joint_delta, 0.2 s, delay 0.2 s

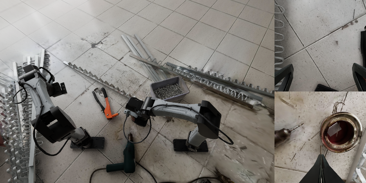R joints 68 95 69 -56 0 -2, 122 -6 91, 6 14 -99, 94 -34 1, 1. L joints 39 81 78 -74 3 13, 225 480 192, 21 10 -97, 43 -90 0, 97. Camera -154 0 911, 50 2 -87, 3 -100 0

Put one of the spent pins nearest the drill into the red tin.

R457547559488489451499 L500500500500500500501
